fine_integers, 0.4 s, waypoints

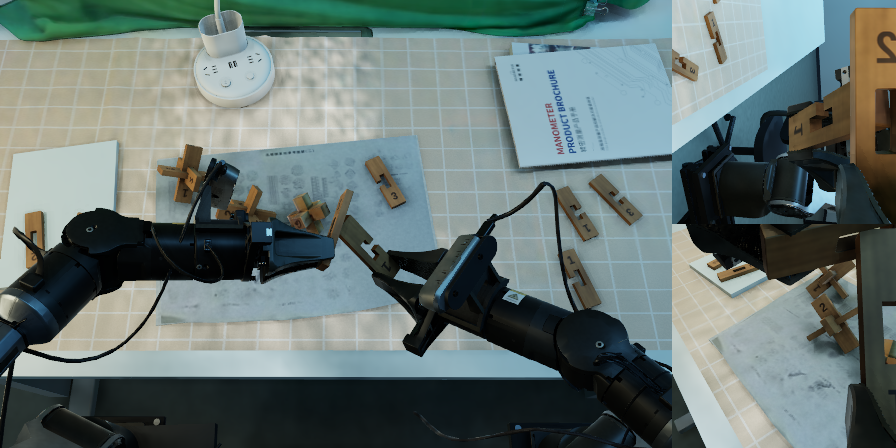R 188 -59 221, 47 79 -41, 84 -54 -7, 24. L 194 22 265, 11 -96 -26, -8 -27 96, 24. Camera -21 -4 855, 38 1 -92, 2 -100 0
18843,-5862,22076,-19884,-10317,-12337,2436,19381,2227,26483,18379,25,1578,2425

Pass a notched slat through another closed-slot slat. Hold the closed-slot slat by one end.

17777,-5494,21977,-19702,-10924,-11965,0,19350,2128,26653,18324,-87,1595,0
